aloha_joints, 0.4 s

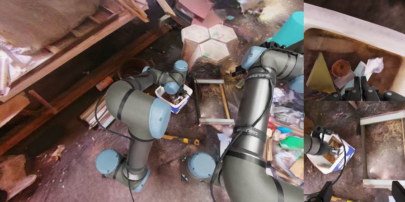R joints -111 -76 -95 -93 113 -16, 377 -398 412, 26 32 -91, -2 -94 -33, 87. L joints -114 -114 -102 -55 85 -4, 473 -151 55, -3 -9 -100, -34 -94 10, 5. Camera -106 18 1016, 49 1 -87, 4 -100 1
[-1.987, -1.991, -1.785, -0.956, 1.489, -0.070, 0.06, -1.930, -1.324, -1.653, -1.617, 1.979, -0.274, 1.00]

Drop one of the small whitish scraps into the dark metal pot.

[-1.987, -1.979, -1.779, -0.973, 1.489, -0.069, 0.00, -1.930, -1.324, -1.653, -1.617, 1.979, -0.274, 1.00]
